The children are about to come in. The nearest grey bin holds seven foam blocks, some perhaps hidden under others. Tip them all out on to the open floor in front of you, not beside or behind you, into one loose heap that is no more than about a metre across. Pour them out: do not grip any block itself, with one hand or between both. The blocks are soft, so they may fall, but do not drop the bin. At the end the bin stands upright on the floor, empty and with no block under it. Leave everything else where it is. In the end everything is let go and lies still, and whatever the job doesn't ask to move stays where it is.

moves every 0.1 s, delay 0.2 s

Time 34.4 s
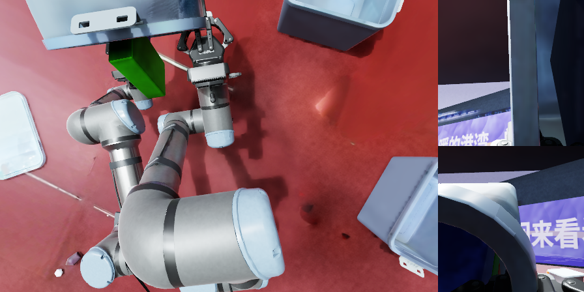C594 R480616324487471595599500513015 L391681354489440579599500514018

R498496479509499501490 L495487496508499500490
R498496482508499501490 L496489496507499500490
R498497483507499501490 L496490496506500500490
R498498485506500501490 L497492497505500500490
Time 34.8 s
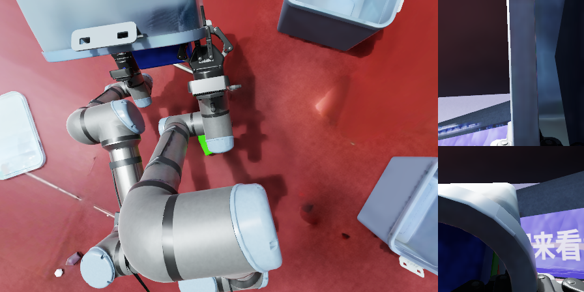C594 R480615320487465593599500514015 L390677353489435575599500514018

R498499486506500501490 L497493497504500500490
R498499487505500501490 L497494497504500500490
R499500488505500501490 L498496498503500500490
R499500490504500501490 L498496498503500500490
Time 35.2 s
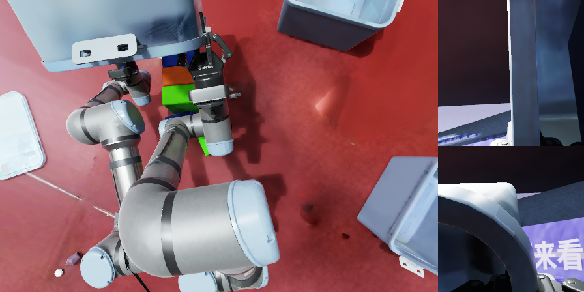C594 R480614315487459590599500514015 L389674352490431571599500514018

R499500491504500500490 L499498498
R499500492503500500490 L499499498502500500490
R499500492 L499499498
R499500493502500500490 L499500499502500500490
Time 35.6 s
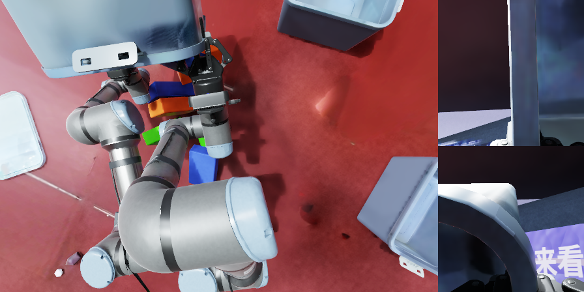C594 R480614313487456589599500514015 L389672352490428569599500514018

R499501494 L499500499
R499501495502500500490 L499500499
R499501495 L499501499501500500490
R499501495502500501490 L499502499
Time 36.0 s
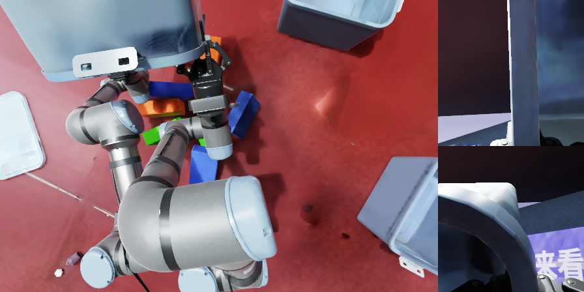C594 R480613311487454588599500514015 L388670351490427567599500514018

R499501495 L499501499
R499501496502500501490 L499502499501500500490
R499501496 L499502500
R499501496 L499501500
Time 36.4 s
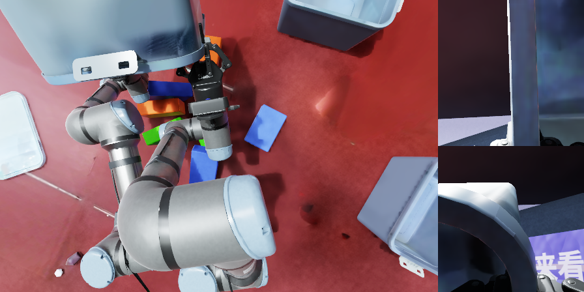C594 R479613310487453587599500514015 L388669351490426567599500515018

R499501496502500500490 L499502500
R499501496 L499502499501500500490
R499501496 L499502499
R499501496502500500490
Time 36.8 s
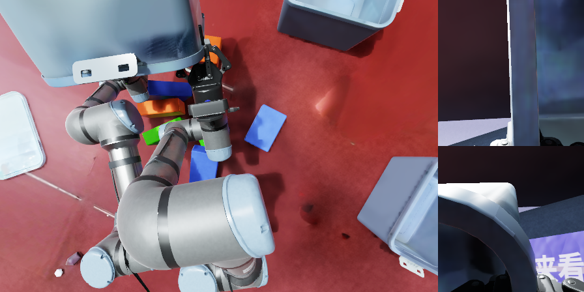C594 R479613309487452587599500514015 L388668351490425566599500515018

R499501497 L500503500
R500502498 L500504500
L500505500
L500505500
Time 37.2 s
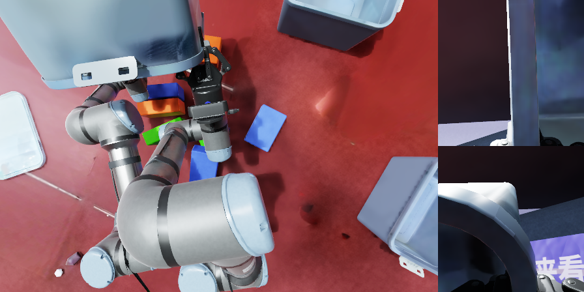C594 R479613308487451586599500514015 L388667351491424565599500515018

L500505500
L500505500
L500505500
L500504500
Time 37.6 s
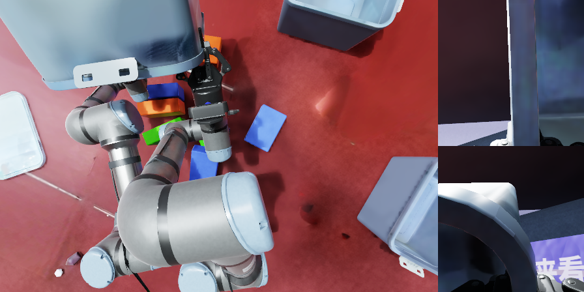C594 R479613308487451586599500514015 L388668351491424565599500515018

L500502500
hold
hold
hold
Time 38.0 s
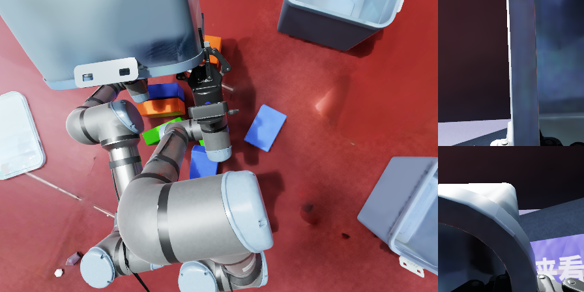C594 R479614308487451586599500514015 L388669350490425565599500514018

hold
R496498501499500500490 L495501497499500500490
R492498502497499500490 L491504494498499500490
R488497503496498499490 L486505490496499499490
R486497504495498499490 L483504488496498499490
R486497504494498499490 L481504486495498499490
R485497504494498499490 L481504486495497499490
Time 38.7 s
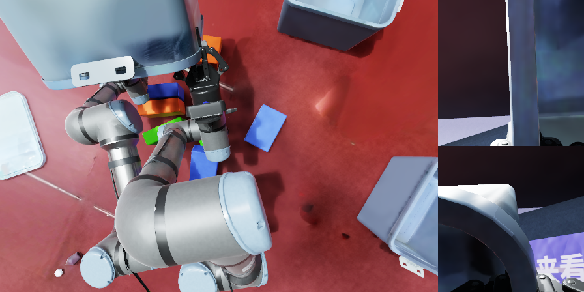C594 R477613309486452587599500516015 L386671349490427567599500515017

R485497505494498499490 L481504485495497499490
R485497505494498499490 L481504485495497499490
R484498505494498499490 L480505485495497499490
R484498505494498499490 L480505485495497499490
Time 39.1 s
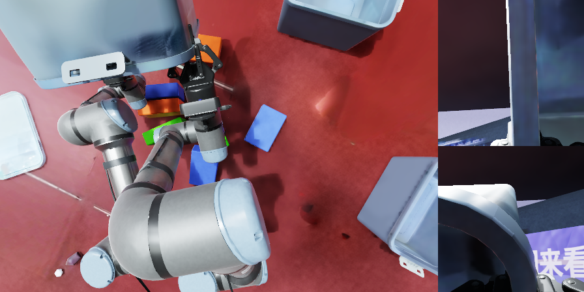C594 R473613310484457589598500518015 L382673345488430571599500517017

R484498504494498499490 L480505485495498499490
R484498504494498499490 L480504485495498499490
R483498504494498499490 L481504485495498499490
R483498504494498499490 L481504484494498499490
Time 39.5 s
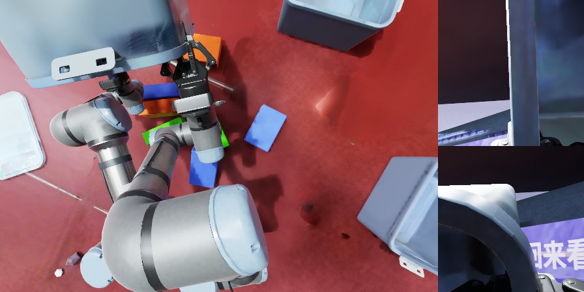C594 R469613311482462590598500520015 L378675342485434574598499519017

R483498505494498499490 L481505484494497499490
R483498505494499499490 L481505484494497499490
R483498505494498499490 L481505484495497499490
R483498504494498499490 L481505484495498499490
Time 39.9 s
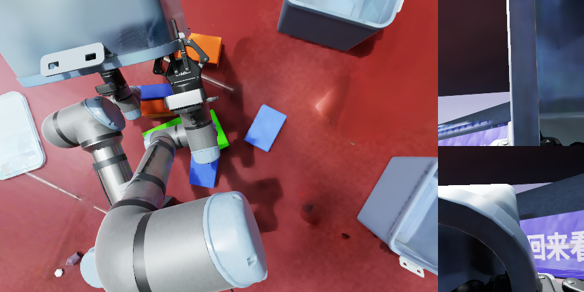C594 R464612313480466592598500521015 L373677338483438577598499521017

R487498503495499499490 L485502488496498500490
R487498503495499499490 L485502488496499499490
R487498503495499499490 L485503488496498499490
R485499504494499499490 L484503487495498499490
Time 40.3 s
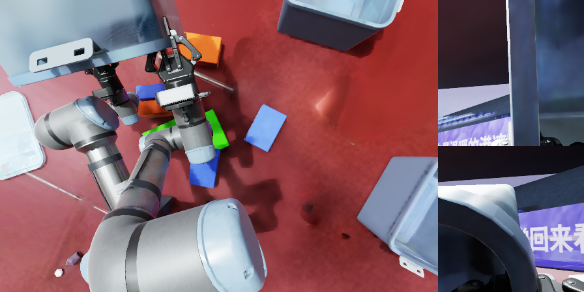C594 R460612314478471593597500523015 L370679335482442579597500522017

R484499504494499498490 L483504485495498499490
R483499504494499498490 L482505485495498499490
R482499504494499498490 L482505484494498499490
R482499504494499498490 L482505484494498499490
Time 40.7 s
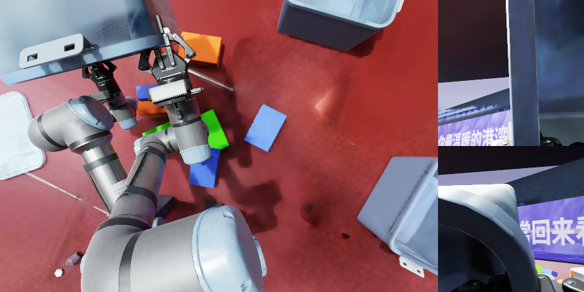C594 R456612315476476594597500524015 L366681331480446581597500524017

R481499504494499499490 L481505484494498499490
R481499504494499499490 L481505484494498499490
R481500504493499499490 L481505484494499498490
R481500504493499498490 L482505484494499498490
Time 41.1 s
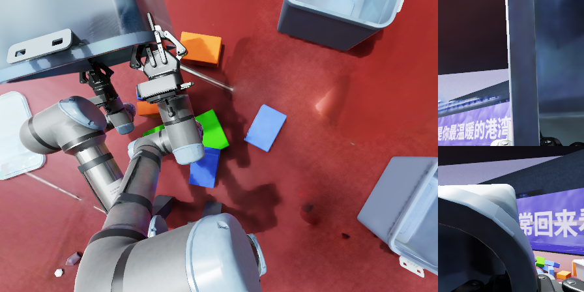C594 R451613316475481595597500525015 L362683328478450584597500525017

R481500503493499498490 L482505484494499498490
R486499502495499499490 L486503487496499499490
R486500502495499499490 L486502487496499499490
R485500502495499499490 L485503487496499499490
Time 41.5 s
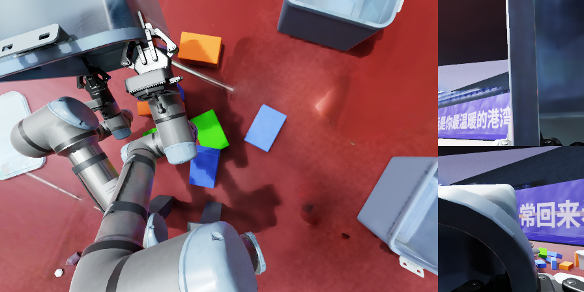C594 R446613317474487596596500527015 L358685324477456586597500526017

R483500503494500499490 L484503486495499499490
R481500503494500498490 L483504485495499499490
R481500503494500498490 L482504484494499499490
R480500504494500498490 L482504484494499498490
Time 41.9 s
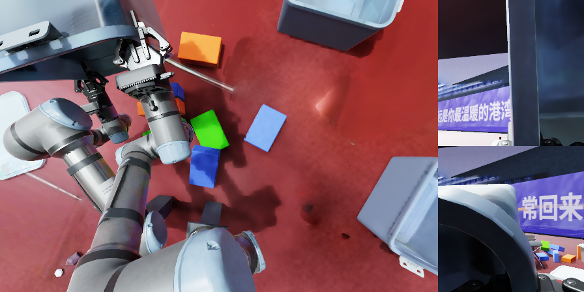C594 R442613318473491596596500527015 L355687321476459588596500527017

R479500504493499498490 L482504484494499498490
R479500503493499498490 L482504484494499498490
R479500503493500498490 L481504484494499498490
R479501503493500498490 L481504484494499498490
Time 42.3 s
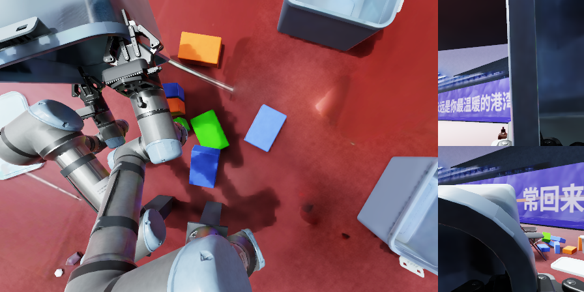C594 R437614319472497596596500528015 L351689317474465590596500527017

R479501503493500498490 L481504484494499499490
R479501503493500498490 L481505484493499499490
R484500502495500499490 L485503488495500499490
R484500502495500499490 L485503488495500499490
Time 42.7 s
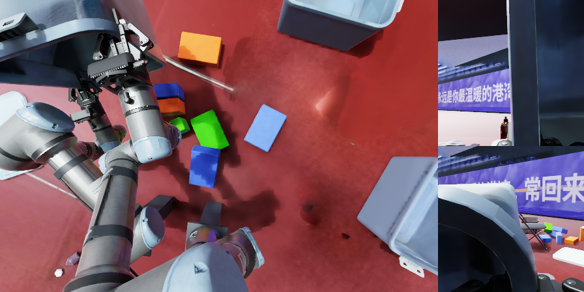C594 R432615319472503596596500528015 L347691313473470592596499528017

R483500502495500499490 L485502487495500499490
R481500502495500499490 L484503486495500499490
R480501502494501498490 L482503485494500499490
R479501502494501498490 L482503485494500498490
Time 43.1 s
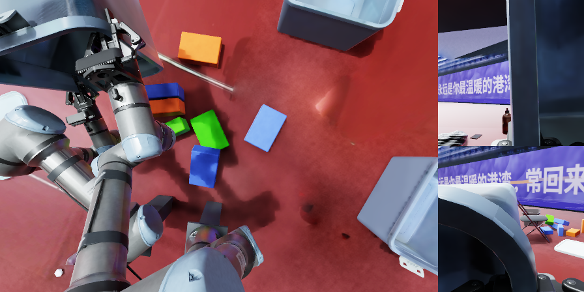C594 R428615320472507596596500529015 L344692310473474593596500528017

R478501502493501498490 L481503484493500498490
R478501502493501498490 L481503484493500498490
R478502501493501498490 L481503484493500499490
R478502501493501498490 L481503484494500499490
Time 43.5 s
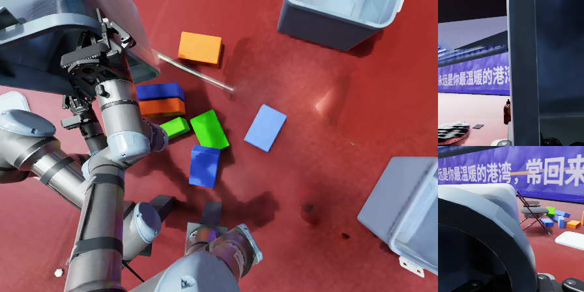C594 R422616321472514595596500528015 L339694306473481594596499528017

R478502501493501498490 L480503484494500499490
R477502501493501498490 L480503485494501499490
R478502501494501498490 L480503485494501499490
R478502501494501498490 L480502485494501499490
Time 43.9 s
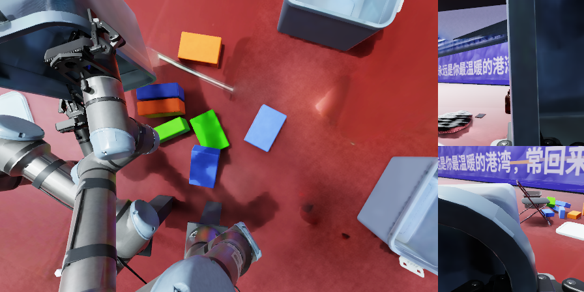C594 R416617321473520594596500528015 L335695302473487595596499528018

R478502501494501498490 L480502484494501499490
R478503501494501498490 L480502484494501498490
R478503500493501498490 L480502484493501498490
R478503500493501498490 L480502484493501498490
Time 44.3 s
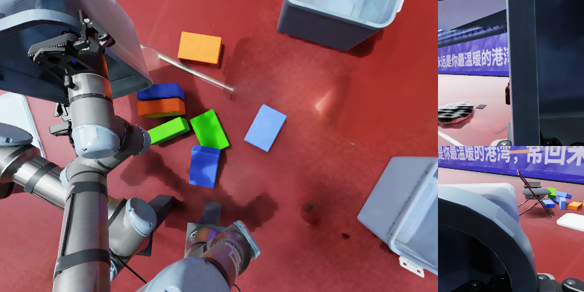C594 R411619321474526593596499527015 L330697299473493596596500527017

R478503500493501498490 L480502485493501499490
R478503500493501499490 L480502485494501499490
R478503500494501499490 L480502485494501499490
R478503500494502499490 L480501485494501499490
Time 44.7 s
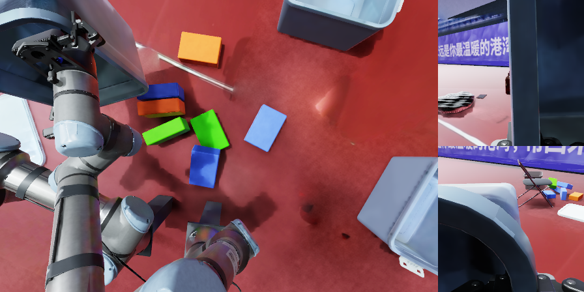C594 R405620321475532592596499527015 L326698295474499597597499526017

R478503499494502499490 L480501485494501499490
R478503499494502498490 L480501484494501499490
R478504499493502498490 L480501484494501499490
R484503500495501499490 L484500488495501500490
